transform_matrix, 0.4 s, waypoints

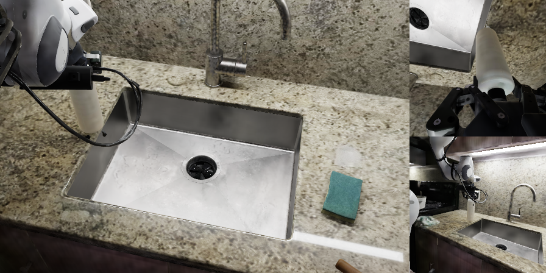R 601 134 183, 42 9 -90, -20 98 0, 61. Camera -85 -303 807, 66 14 -74, 21 -98 0
matrix: -0.884 -0.204 0.420 0.601 -0.183 0.979 0.092 0.134 -0.430 0.004 -0.903 0.183; gripper: 0.061

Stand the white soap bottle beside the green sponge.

matrix: -0.898 0.056 0.436 0.619 0.050 0.998 -0.026 -0.050 -0.436 -0.002 -0.900 0.198; gripper: 0.021
